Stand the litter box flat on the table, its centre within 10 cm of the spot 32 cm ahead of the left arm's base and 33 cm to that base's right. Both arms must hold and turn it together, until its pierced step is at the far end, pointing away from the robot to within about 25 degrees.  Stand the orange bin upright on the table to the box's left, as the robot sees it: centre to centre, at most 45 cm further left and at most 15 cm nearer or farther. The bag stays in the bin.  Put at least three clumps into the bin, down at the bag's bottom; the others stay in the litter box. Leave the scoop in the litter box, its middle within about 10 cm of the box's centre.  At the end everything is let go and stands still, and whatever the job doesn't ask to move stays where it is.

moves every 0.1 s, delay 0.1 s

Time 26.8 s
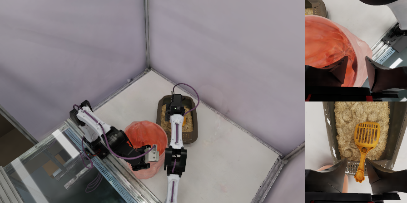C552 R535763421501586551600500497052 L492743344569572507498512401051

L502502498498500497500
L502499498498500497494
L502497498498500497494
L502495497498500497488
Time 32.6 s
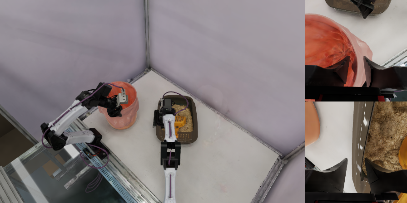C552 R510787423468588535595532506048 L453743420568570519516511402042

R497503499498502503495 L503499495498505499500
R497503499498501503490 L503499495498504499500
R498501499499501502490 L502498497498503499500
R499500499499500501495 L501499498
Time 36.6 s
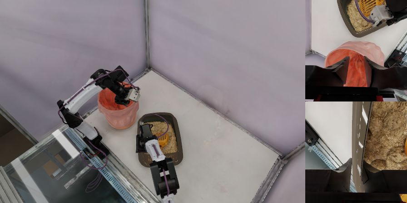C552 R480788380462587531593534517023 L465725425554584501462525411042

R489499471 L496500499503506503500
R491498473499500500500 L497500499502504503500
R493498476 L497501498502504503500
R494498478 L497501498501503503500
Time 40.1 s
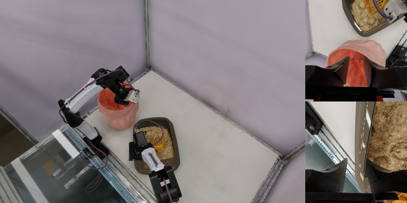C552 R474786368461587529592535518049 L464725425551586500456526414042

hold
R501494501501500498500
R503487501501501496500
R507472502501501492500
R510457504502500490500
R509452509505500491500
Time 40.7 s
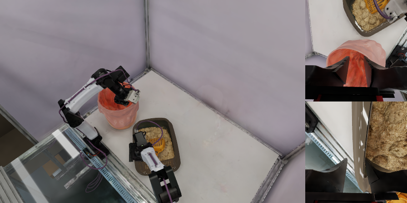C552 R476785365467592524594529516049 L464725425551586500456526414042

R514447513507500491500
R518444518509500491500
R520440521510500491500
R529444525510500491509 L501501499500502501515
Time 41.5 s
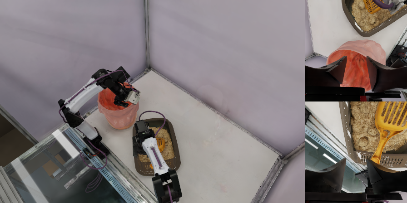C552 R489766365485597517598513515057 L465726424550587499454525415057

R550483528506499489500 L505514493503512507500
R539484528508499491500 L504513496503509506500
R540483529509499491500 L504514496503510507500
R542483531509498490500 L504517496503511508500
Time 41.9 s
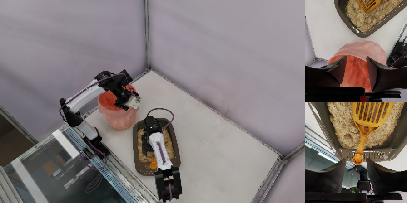C552 R503765366495599511599504513057 L466729422546589495444525421057

R549482534509499489500 L505518494503513508500
R543484533510500490500 L504516496503510508500
R544485531509499489500 L504516496502511507500
R545484530509499489500 L504516496502512507500
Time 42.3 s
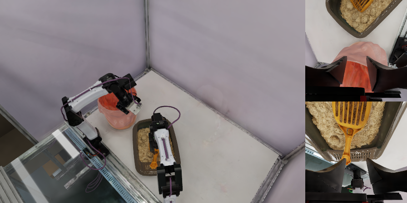C552 R514765369503600508599496513057 L468733419540591492434523429057

R552484533509499488500 L505519494502514508500
R545485531510500489500 L504516495502511507500
R546492530509500488500 L505519493502514508500
R544499529509499488500 L506521491502517508500
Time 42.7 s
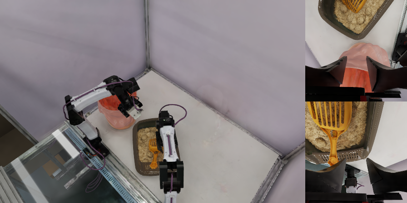C552 R527765371511599503598488513057 L469737417534593488423520439057

R537498529510498490500 L505519493501515507500
R529501529511499492500 L506522491500517508500
R522504528513499493500 L507523490500519508500
R515502527513499495500 L508527486499523509500
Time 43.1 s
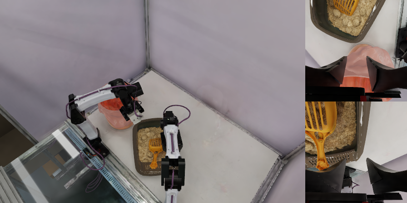C552 R533768372516599500598484515057 L472742414526595484413515452057

R513499526513499495500 L509529484498526509500
R512492528514500496500 L508531485497525509500
R512490527514500496500 L507530485495524509500
R511490525513500496500 L504522488495518507500
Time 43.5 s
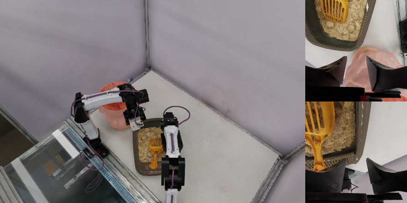C552 R533770372517599500597483516057 L475750410514597479404508472057

R511490525513501496500 L502520490495512507500
R510490523512501497500 L499519492495508508500
R508491520511501497500 L497519492495506509500
R505491516509500498500 L497519493495505509500
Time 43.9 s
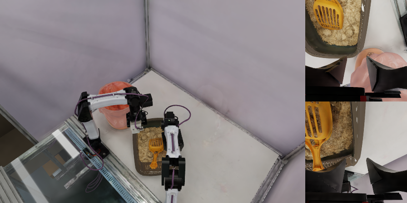C552 R536770375520598505597480515057 L477756409506597475401502484057

R501491512507500499500 L496517493495504508500
R499491508505500500500 L496512493495502507500
R499492504503500500500 L496510493495502507500
R499495500 L495511494495501507500
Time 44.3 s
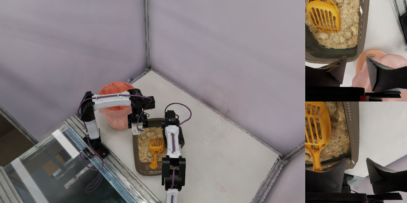C552 R536769379521597511597478513057 L477760408501596474401498487057

R498497498 L495512494495501508500
R498497497 L495511494496500508500
R499498498 L494509494496500507500
R499499498 L494506494496500506500
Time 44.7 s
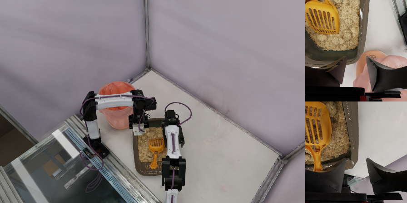C552 R537768379521597511597478513057 L478762408498596473401495487057

R499500497 L494504495497500505500
R499501498 L493503495497500505500
R500501498 L493503495497500505500
R500501498 L493503495497500505500
L493503495497500505500
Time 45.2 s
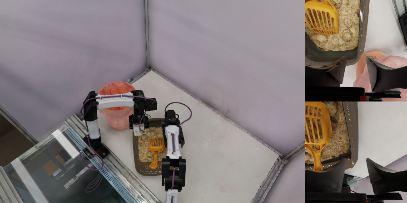C552 R536768379521597511597478513057 L478763408497596472401494487057

L493502495497500504500
L494500496498500503500
L495499498
L497499499
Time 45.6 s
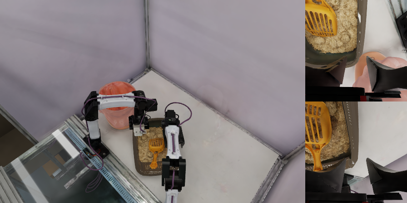C552 R536768378521597511597478513057 L477763407495595470401490487057

hold
hold
hold
hold
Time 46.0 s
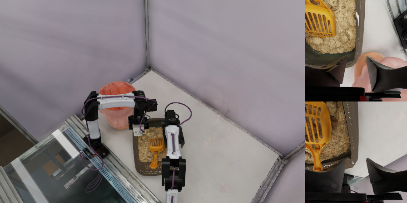C552 R536768378521597511597478513057 L476763407494595469401489488057

R502507500500499499500 L499503498500499502500
R504514499501498497500 L496507495499498504500
R508528499501497493500 L492519492498497510500
R511538499501497490500 L490527491497496515500
R512534502502497490500 L491527493497496515500
R510527507504497491500 L493527496498496514500
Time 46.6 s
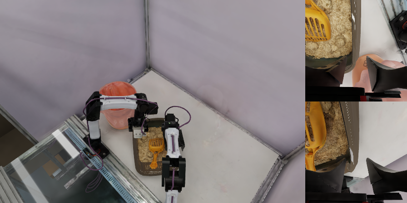C552 R538775376525596509595474514057 L474768405485593467403480488057

R507520510505497492500 L494522498499497511500
R506518508504497493500 L495519499499497509500
R504517506502497494500 L496518499500498508500
R503514504501498495500 L498513500500498506500
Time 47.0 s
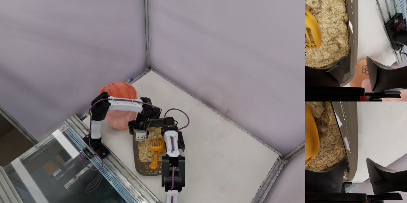C552 R541780377531594512594468514057 L471775404474590465406468488057

R502512502501498496500 L500511500501498504500
R502512501500498497500 L501510501501498503500
R501514499499498497500 L500511501501498502500
R501512499499498497500 L500512501501498503500
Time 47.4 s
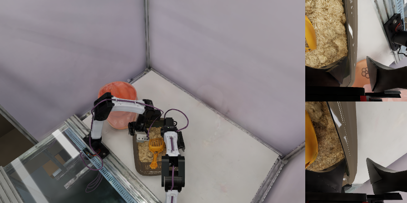C552 R541782379533593515593465514057 L470778403469588464408463488057

R501512499498498497500 L501510501
R501511498498498498500 L502509502
R500510498498498498500 L502508502
R500510498498498498495 L501507502501499501495
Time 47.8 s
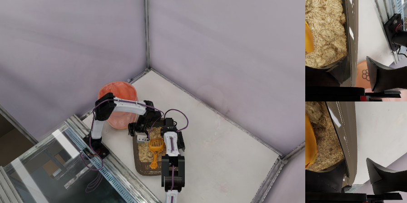C552 R541782379534593515592464513057 L469781403467587463409461488057

R500510497498498498495 L502505502501499501495
R500510497498499499495 L502504502501499501494
R500507499498499499494 L503503502502499500494
R501505500499500499495 L503502502502499500495
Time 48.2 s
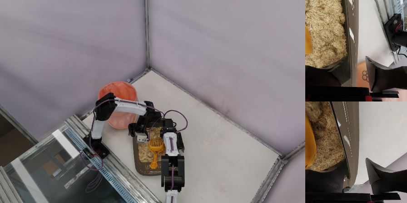C552 R541783378535593515592463515051 L469781403466587463409460488050

R500504500499500500494 L503502502502498500494
R500504500499500500494 L503502502502499500494
R500503499499500500495 L502502502501499500495
R500502499499500500494 L502501502501500499494
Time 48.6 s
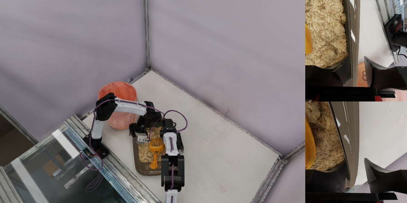C552 R542784378535592515591463515043 L469782403467587463410459486042

R500501499499500500494 L502500502501500499494
R500500499499500500495 L501499501501500499494
R500500499499500500494 L500499501501500500494
R500499499500500500494 L500499501501500500494
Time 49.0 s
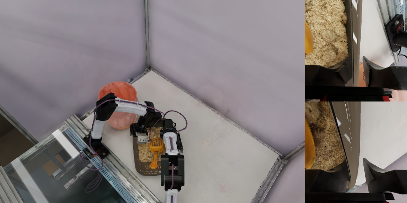C552 R542785378535592514591463515037 L470782403467587463410460486035

R500499500500500500494 L500499501501500500494
R500499499500500500494 L500499501500500500494
R500499500500500500494 L500499501500501499494
R500499500500500500494 L500499501500501499494
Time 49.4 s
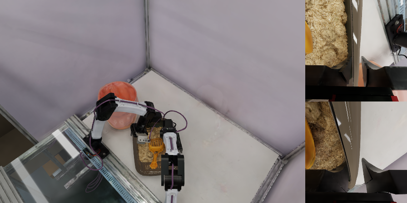C552 R541785378535592514591463516030 L470782403467587464410460485028

R500499500500500500494 L500499501500501500494
R501499499500501500494 L500499500500500500494
R502499499500501500494 L500499500500500499494
R502498500500501500494 L500499500500500499494
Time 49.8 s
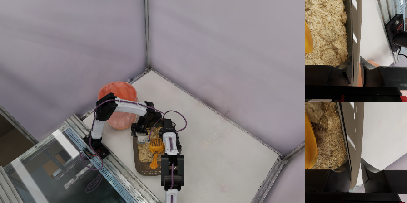C552 R541785378535593514591463516023 L470782403467587464410460486020

R501498500500500500494 L501499500500500499494
R501498500500500500494 L502499500500500499494
R501498500500500500495 L503500500500500499494
R501498500500500500495 L503500500500500498495
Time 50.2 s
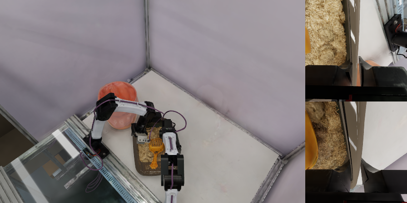C552 R541785378535593514591463516021 L469782403466587464410458486013

R500498500500500500507 L503500501500500498495
L503500500500500498495
L503500500500500498507
L503500500
